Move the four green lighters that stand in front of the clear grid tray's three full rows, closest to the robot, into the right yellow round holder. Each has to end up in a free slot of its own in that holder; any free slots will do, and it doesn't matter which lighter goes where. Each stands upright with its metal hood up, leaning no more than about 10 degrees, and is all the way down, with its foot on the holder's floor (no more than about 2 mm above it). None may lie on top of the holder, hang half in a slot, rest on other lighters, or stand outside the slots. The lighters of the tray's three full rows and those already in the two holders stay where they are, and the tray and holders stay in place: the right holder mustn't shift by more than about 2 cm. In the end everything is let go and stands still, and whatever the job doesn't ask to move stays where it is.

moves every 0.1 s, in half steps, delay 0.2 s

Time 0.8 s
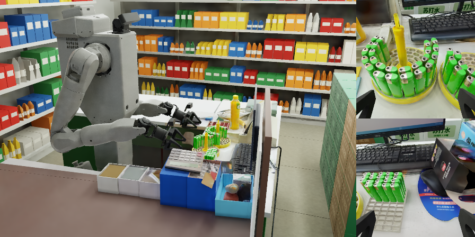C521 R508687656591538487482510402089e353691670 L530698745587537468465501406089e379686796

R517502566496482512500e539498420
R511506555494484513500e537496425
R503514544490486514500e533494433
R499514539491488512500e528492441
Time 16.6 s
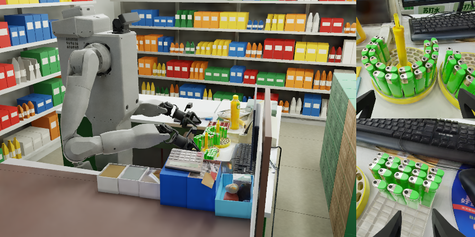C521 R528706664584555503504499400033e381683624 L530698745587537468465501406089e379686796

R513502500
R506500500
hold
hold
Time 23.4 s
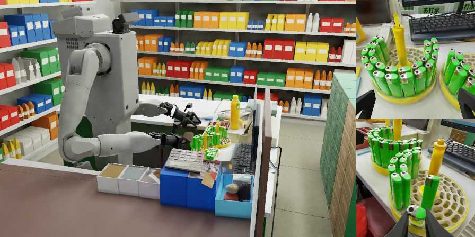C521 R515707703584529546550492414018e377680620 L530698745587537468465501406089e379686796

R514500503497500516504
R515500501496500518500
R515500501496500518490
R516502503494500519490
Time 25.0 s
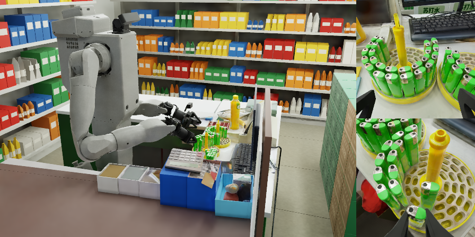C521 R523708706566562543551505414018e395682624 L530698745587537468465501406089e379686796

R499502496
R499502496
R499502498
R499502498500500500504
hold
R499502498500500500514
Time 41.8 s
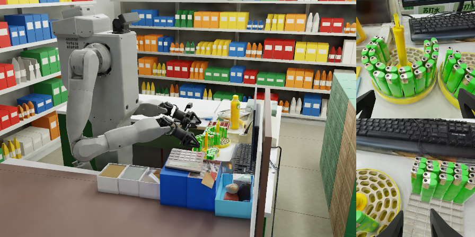C521 R527703681583554487485499401029e382692649 L530698745587537468465501406089e379686796

R509508501504520501500e501514585
R518512504e504508558
R518514496
R512512493
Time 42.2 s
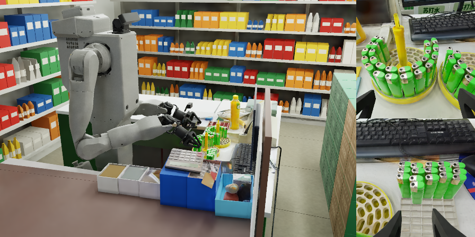C521 R529704680581554475470501405033e383695661 L530698745587537468465501406089e379686796

R514506491
R516502492e507502525
R514504493e505502530
R512506498
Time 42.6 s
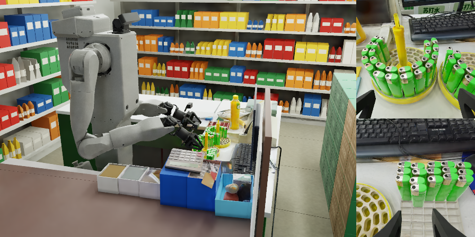C521 R532706677581553475470499405033e385696665 L530698745587537468465501406089e379686796

R505508509
R503504501
hold
hold
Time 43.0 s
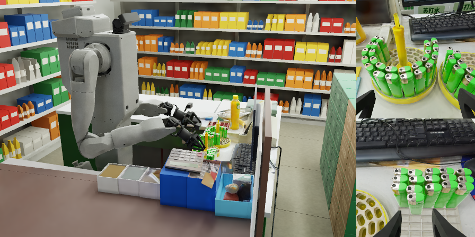C521 R533707677580554474469500405033e386696668 L530698745587537468465501406089e379686796

hold
R506506500
R512508498
R515508495
R513504495
R512504498e507500514
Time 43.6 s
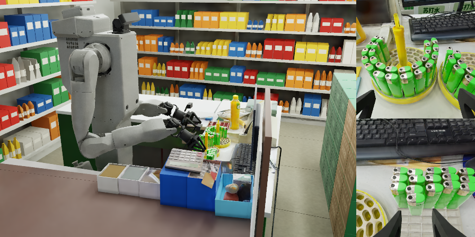C521 R535708676580555474470499405033e387696668 L530698745587537468465501406089e379686796

R513506500e509500518
R512506498
R506504500
hold
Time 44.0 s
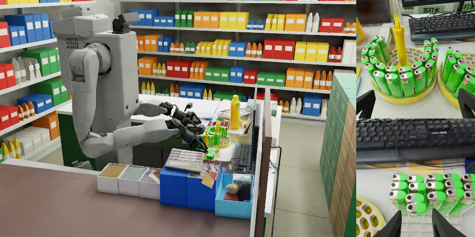C521 R537710676580555475470500405033e388696669 L530698745587537468465501406089e379686796

R502496499
hold
R505498496497500499493
R508498497499500498493
R508500497500500500481
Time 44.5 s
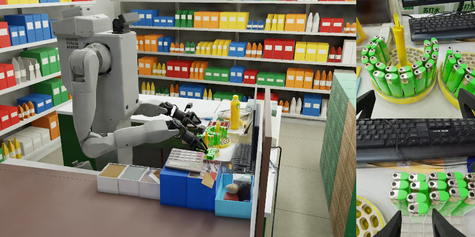C521 R538710676580554474470500405030e389696669 L530698745587537468465501406089e379686796

R502502499500500500485
R500502500500500500492
R498502501500500500493
R498502501501500502493
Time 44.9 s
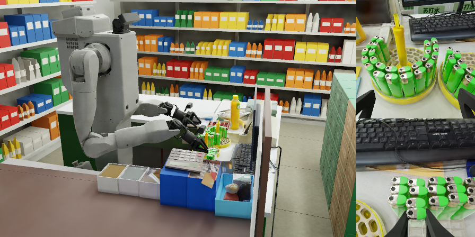C521 R539709676580554474470500405019e390696669 L530698745587537468465501406089e379686796

R498490501
R498478501
R498470501
R497460499
R487462505497490497490
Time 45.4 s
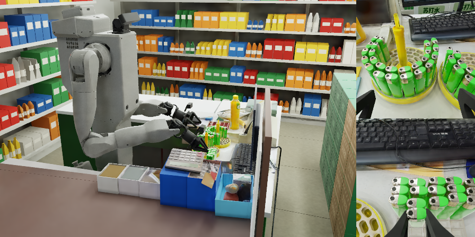C521 R538707676580555474470499405019e389696668 L530698745587537468465501406089e379686796

R478466510494480496490
R477480508490470497490
R484492497486468497490
R490494495483466495490
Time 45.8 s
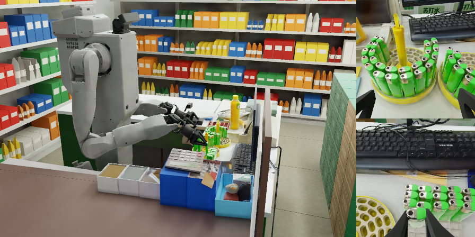C521 R536700679584552484482498402018e388695661 L530698745587537468465501406089e379686796

R492488496485464495490
R496486499485464495490
R497488497485466493490e512458387
R498490501485464495490e517454394
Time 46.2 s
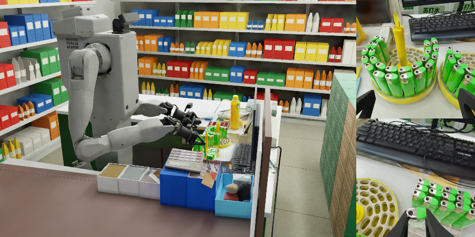C521 R534700681587549502509490401018e387690642 L530698745587537468465501406089e379686796

R498490501485464495490
R503490497485466493490
R503492501487466492490
R500496506487464494490
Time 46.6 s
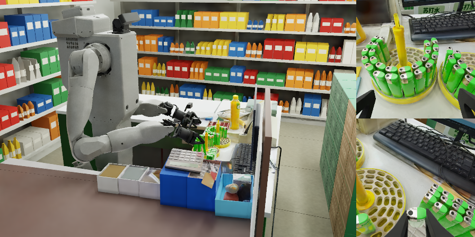C521 R533699684586546521533480408018e390682624 L530698745587537468465501406089e379686796

R503498501485466495490
R504496501485466495490
R506494500485466495490
R505494502487466494490
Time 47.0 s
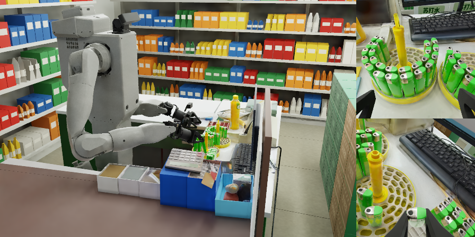C521 R532699688579546541556472422018e394675613 L530698745587537468465501406089e379686796

R506494504487466494490
R506494504487466494490
R506494504487466494490
R506494504487466492490
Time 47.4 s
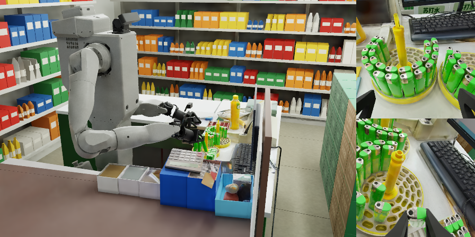C521 R531699691568548556573464442018e401668606 L530698745587537468465501406089e379686796

R506494506487466492490
R501504504494480500490
R500508500499496504490
R492516503503500508490
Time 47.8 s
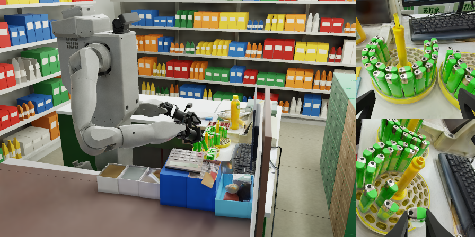C521 R532698693555550566583458463018e407664603 L530698745587537468465501406089e379686796

R487520505503500508490
R487520505503502508490
R489516504505502507490
R489516504503500508490
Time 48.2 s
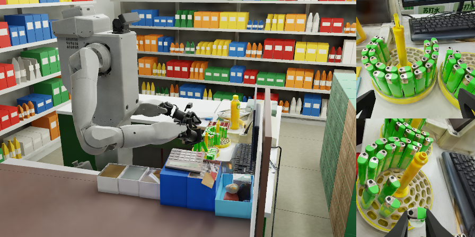C521 R531701692554551567584461462018e407664602 L530698745587537468465501406089e379686796

R492512503
R497506503
R499504503
R499504503
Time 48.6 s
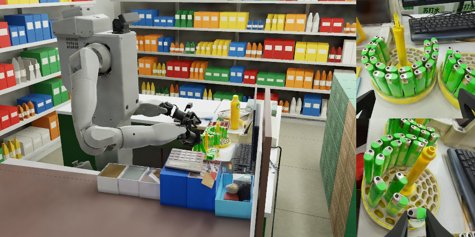C521 R529702693553552567585464461018e406664603 L530698745587537468465501406089e379686796

R499504503
R497502503
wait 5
R496506501503500503490
R494510500505502507490
R492514501505502509490
R494514500503500509490
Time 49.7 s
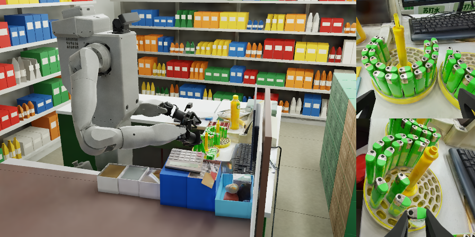C521 R528704693551552568586467460018e406664603 L530698745587537468465501406089e379686796

R496512499503500509490
R497510499505502509490
R496510499505502507490
R501510497504500511490
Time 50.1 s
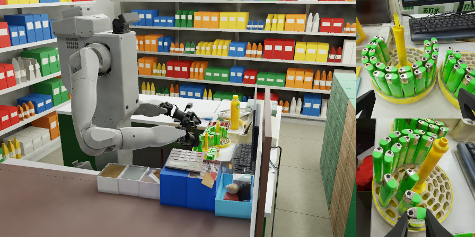C521 R527706694549553569587474459018e406665604 L530698745587537468465501406089e379686796

R506510494505500515490
R514506493506500517490
R514506493506500517490
R516506492506500517490
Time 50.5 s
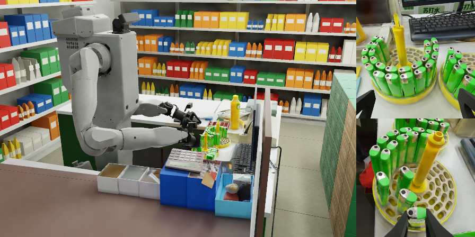C521 R527707693543554572589484458018e408666605 L530698745587537468465501406089e379686796

R517506494505500515490
R517508494505500515490
R517510494505500515490
R512508493501502508490
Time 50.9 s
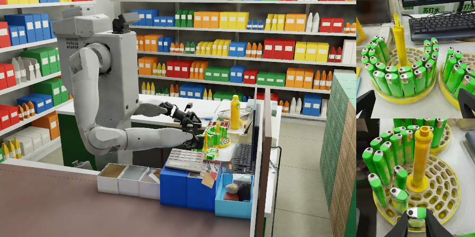C521 R530708693536555576591498458018e411666606 L530698745587537468465501406089e379686796

R507508495
R503508497
R502508495
R501508496
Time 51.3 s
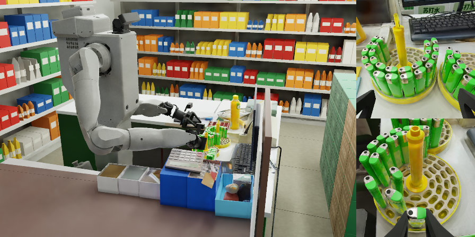C521 R531708693534555576591502458018e414666607 L530698745587537468465501406089e379686796

R501508496
R501506496
R501506497
R501506496498502501514
R501506497498500501512
R499504498500500500509
R498490505
R499490503
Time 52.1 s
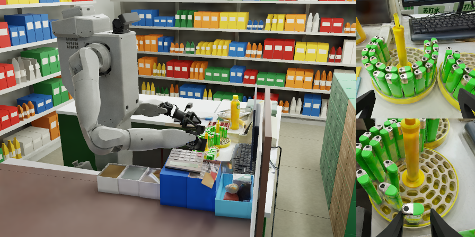C521 R531711691535557574590501457029e414666607 L530698745587537468465501406089e379686796

R501492502
R497474492
R491458482
R479444454
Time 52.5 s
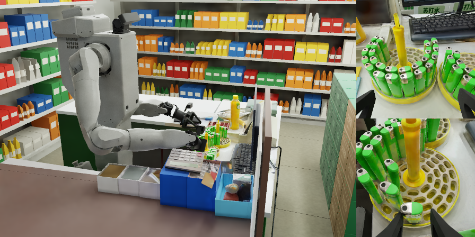C521 R531709692535556575590501457029e412665606 L530698745587537468465501406089e379686796

R474442427
R474452428
R480468444
R487486475
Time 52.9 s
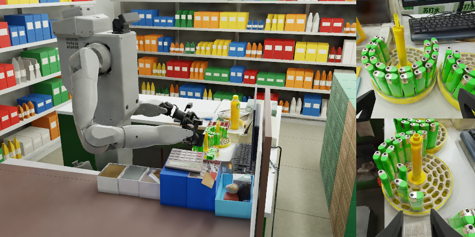C521 R527698681535555576590501457029e408661600 L530698745587537468465501406089e379686796

R493496498
R498498505
hold
hold
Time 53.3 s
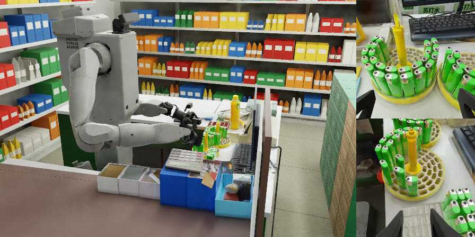C521 R525696677535556575590501457029e405658597 L530698745587537468465501406089e379686796

hold
hold
hold
hold
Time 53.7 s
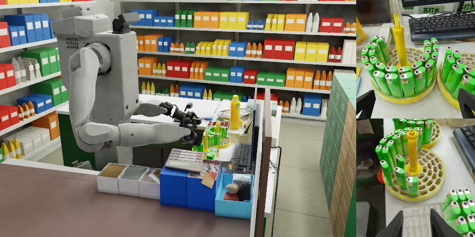C521 R525696678535556575590501457029e405658597 L530698745587537468465501406089e379686796

hold
hold
hold
hold
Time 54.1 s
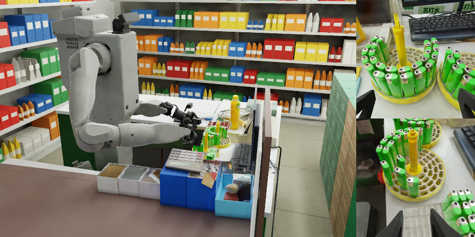C521 R525696678535556575590501457029e405658597 L530698745587537468465501406089e379686796

hold
hold
hold
hold
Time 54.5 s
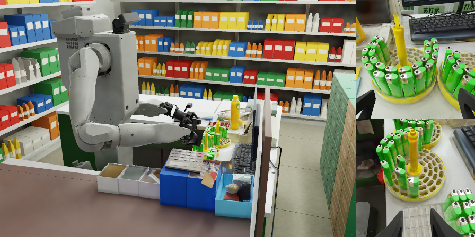C521 R525696678535556575590501457029e405658597 L530698745587537468465501406089e379686796

done
